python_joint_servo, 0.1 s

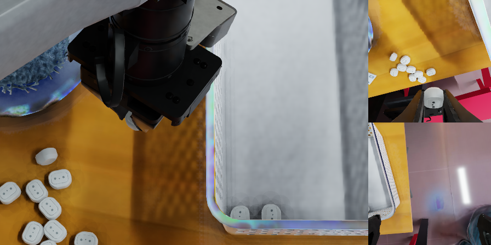R joints -12 75 90 -79 -6 -12, 273 -270 300, 45 1 -89, 2 -100 0, 90. L joints -28 100 83 -84 2 -11, 238 99 148, -19 6 -98, -29 -96 -1, 16. Camera 25 -6 770, 33 10 -94, 29 -96 0
right.servo_j([-0.218, 1.303, 1.566, -1.384, -0.107, -0.214])
right.gripper.move(0.090)
left.servo_j([-0.485, 1.744, 1.451, -1.472, 0.034, -0.186])
left.gripper.move(0.016)

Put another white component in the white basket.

left.servo_j([-0.656, 1.902, 1.647, -1.517, 0.159, -0.719])
left.gripper.move(0.010)
